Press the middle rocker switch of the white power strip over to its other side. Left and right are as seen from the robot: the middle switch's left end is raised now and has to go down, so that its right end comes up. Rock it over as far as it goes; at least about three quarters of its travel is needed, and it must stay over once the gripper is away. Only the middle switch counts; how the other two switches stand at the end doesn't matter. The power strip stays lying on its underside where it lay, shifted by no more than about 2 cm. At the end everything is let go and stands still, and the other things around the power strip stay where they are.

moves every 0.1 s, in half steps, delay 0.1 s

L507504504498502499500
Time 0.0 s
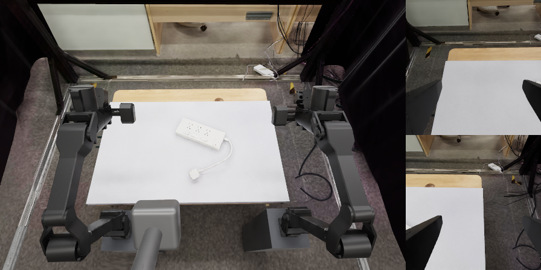C561 R579662363498566575600499504086 L421659364496564577600503503086

L527520518489506499500
L557540535481512497500
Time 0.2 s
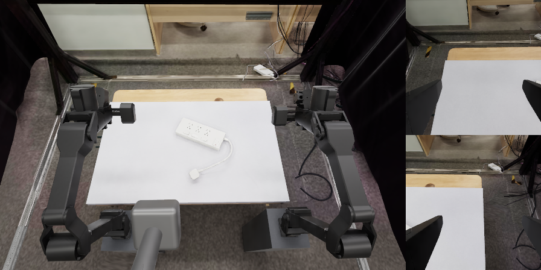C561 R579662363498566575600499504086 L423660365497565576600503502086

L586560546472520497500
L610580548466524496500
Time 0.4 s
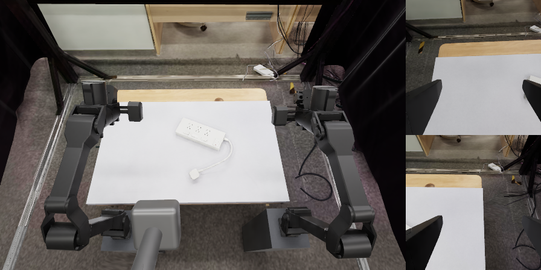C561 R579662363498566575600499504086 L429664369501571571600501496086

L633596542461526500500
L646608530458526505500
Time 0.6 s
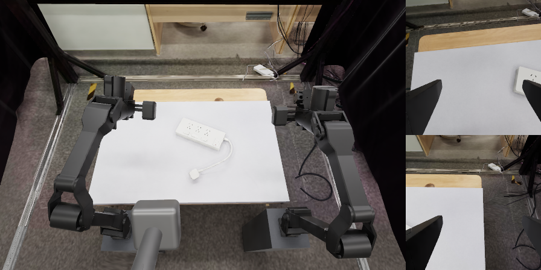C561 R579662363498566575600499504086 L441673374508579561599500488086

L650616513459526509500
L647620495461526510500
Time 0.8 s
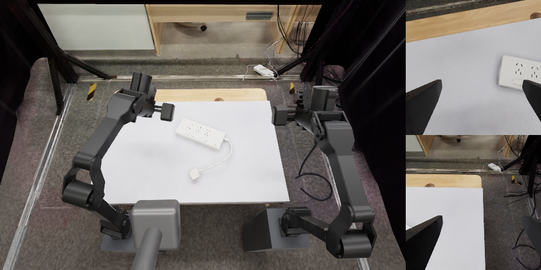C561 R579662363498566575600499504086 L460688376512589544597499476086

L633616480464524512500
L614600470470520512500
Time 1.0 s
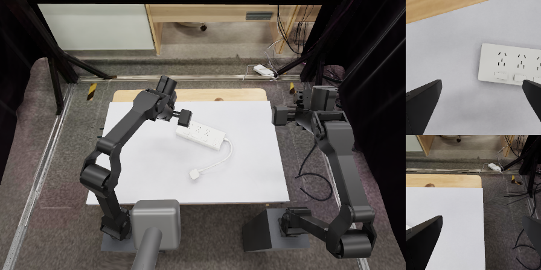C561 R579662363498566575600499504086 L471697375512593535595499470086

L582576474480514511500
L549548481487508507500
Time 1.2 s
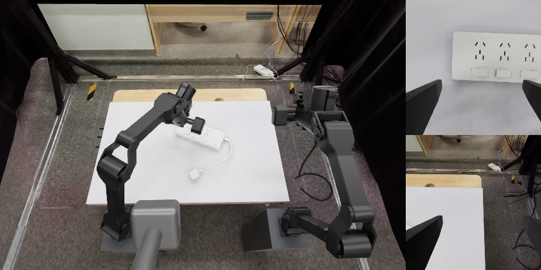C561 R579662363498566575600499504086 L482706372510596525593500463086

L517518494495502503500
L504504499
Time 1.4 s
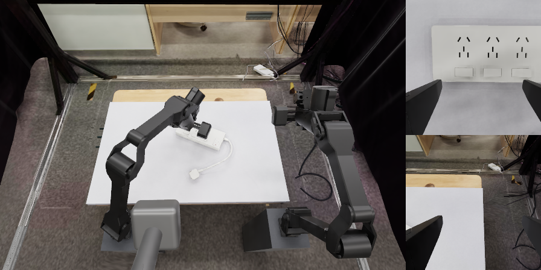C561 R579662363498566575600499504086 L485710370508597521592501461086

hold
hold
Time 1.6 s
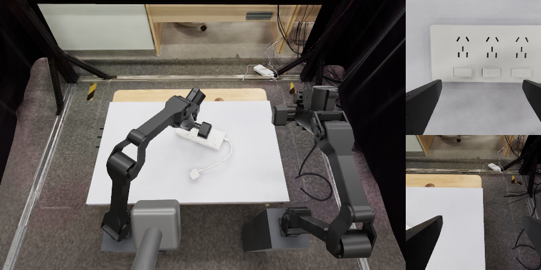C561 R579662363498566575600499504086 L486710370508598521592501461086

hold
L502510501500500500460
L507520502500500500460
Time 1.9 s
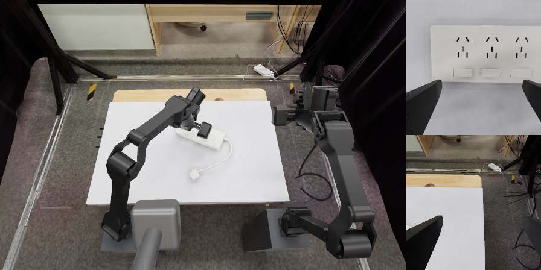C561 R579662363498566575600499504086 L486711370508597521592501461079

L507526504500500500460
L507528504500500500460
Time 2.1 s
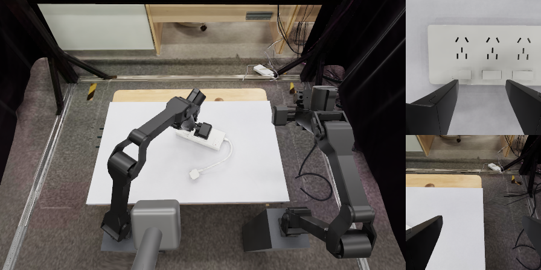C561 R579662363498566575600499504086 L486713371508597521592501462039

L503518503500500500471
L502516501500500500483
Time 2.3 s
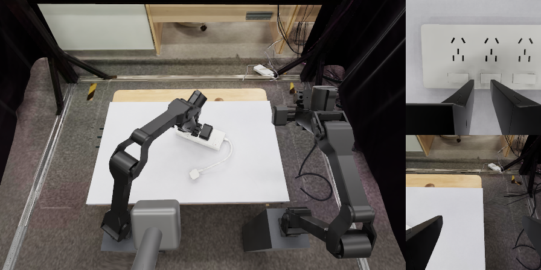C561 R579662363498566575600499504086 L487715371508597521592501461009

L502520501
L502522499
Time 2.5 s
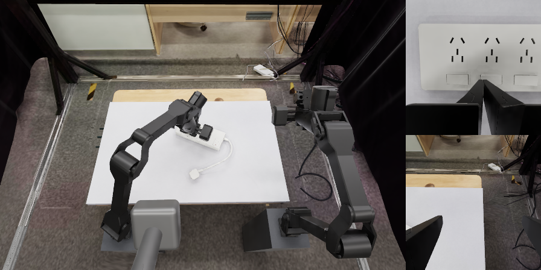C561 R579662363498566575600499504086 L487717371508598521592501462000

L502518499
L500514500
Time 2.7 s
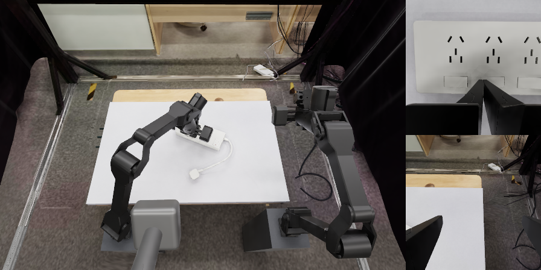C561 R579662363498566575600499504086 L487719371508598521592501462000

L498512501
L500512500
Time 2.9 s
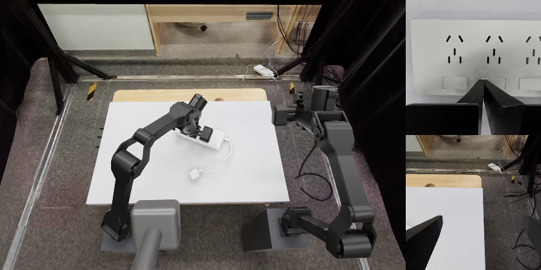C561 R579662363498566575600499504086 L487721371508598521592501462000

L500508500
L500508500
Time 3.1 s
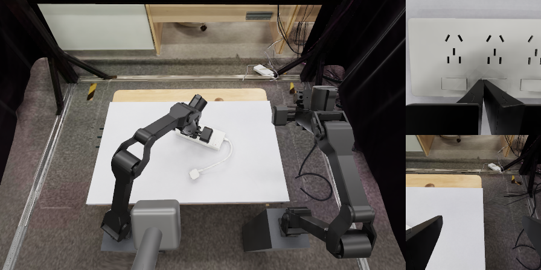C561 R579662363498566575600499504086 L487721371508597521592501462000

L498508501
L499500498
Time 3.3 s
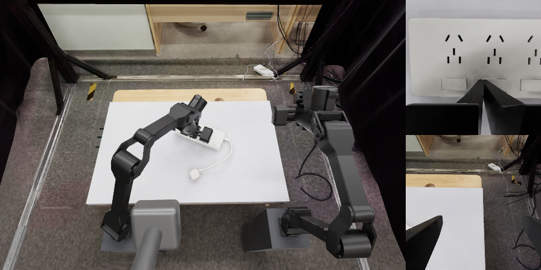C561 R579662363498566575600499504086 L487721371508597521592501462000

L499492498
L498472499
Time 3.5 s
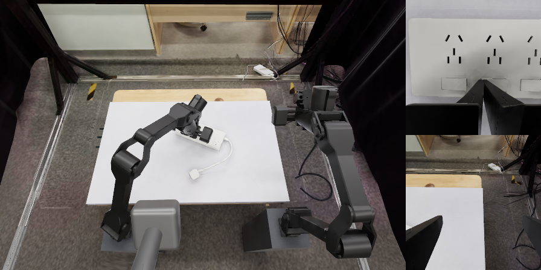C561 R579662363498566575600499504086 L487721371508597521592501462000

L498450499
L494430493502500499540
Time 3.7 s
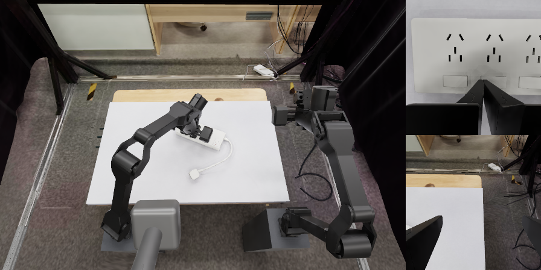C561 R579662363498566575600499504086 L487717371508598520592501462000

L491422488502500499540
L487424483500500500540
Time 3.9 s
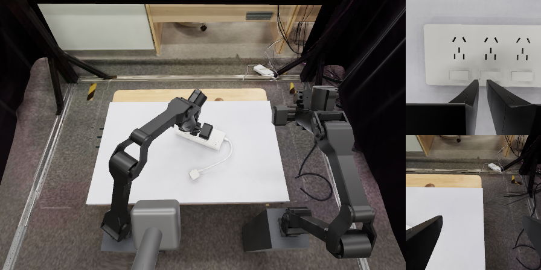C561 R579662363498566575600499504086 L487711370508597521592501462019

L488430478500500500540
L486442479500500500538
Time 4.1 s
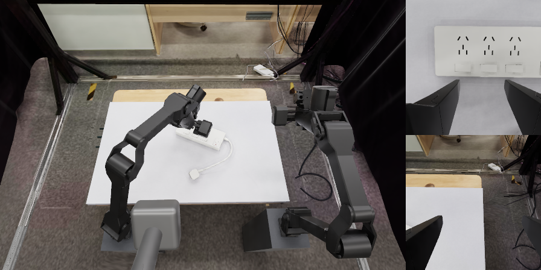C561 R579662363498566575600499504086 L485702368508597521592501462060

L487450483500502500526
L491466488
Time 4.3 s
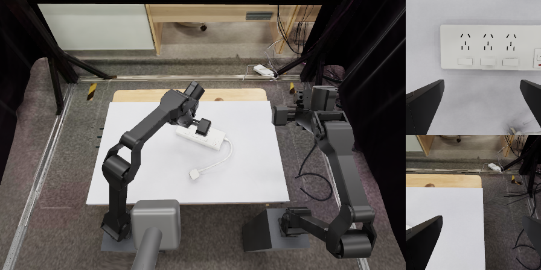C561 R579662363498566575600499504086 L484698367508597521592501462084

L496476491
L497492495
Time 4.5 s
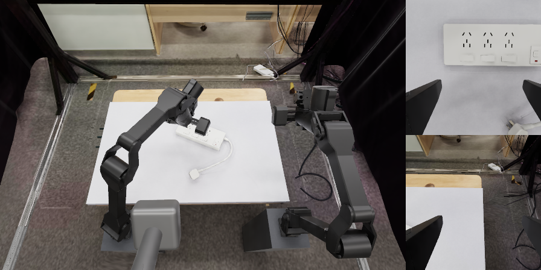C561 R579662363498566575600499504086 L483695366508597521592501461086

L499496498
hold
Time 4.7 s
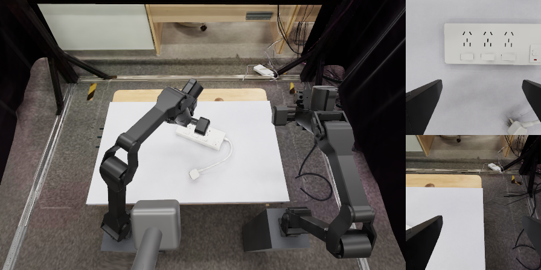C561 R579662363498566575600499504086 L483694365508597521592501461086

hold
hold
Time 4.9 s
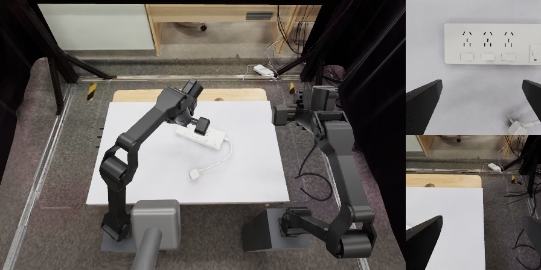C561 R579662363498566575600499504086 L483694365508597521592501461086

hold
hold
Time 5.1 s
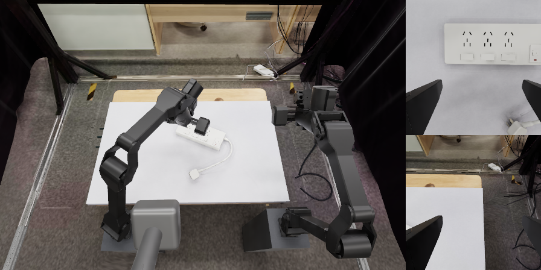C561 R579662363498566575600499504086 L483694365508597521592501461086

hold
hold
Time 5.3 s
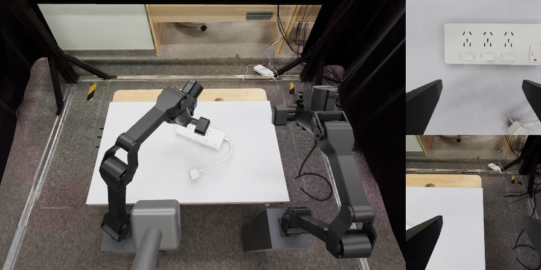C561 R579662363498566575600499504086 L483694365508597521592501461086

hold
hold
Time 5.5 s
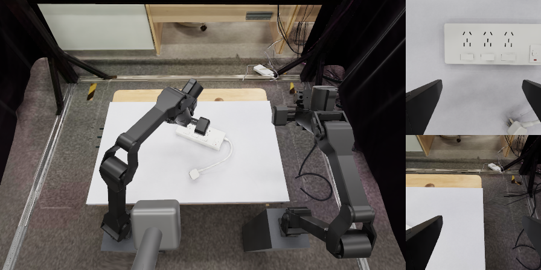C561 R579662363498566575600499504086 L483694365508597521592501461086

hold
hold
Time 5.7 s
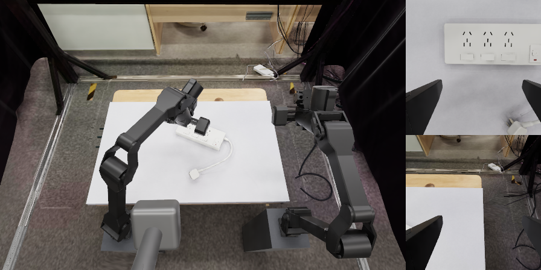C561 R579662363498566575600499504086 L483694365508597521592501461086

hold
hold
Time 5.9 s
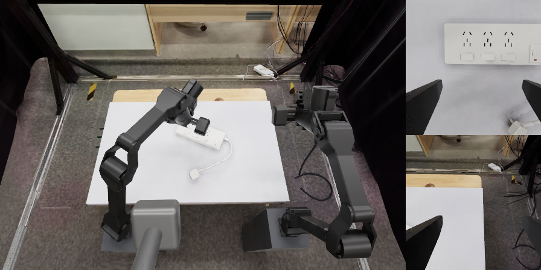C561 R579662363498566575600499504086 L483694365508597521592501461086

done
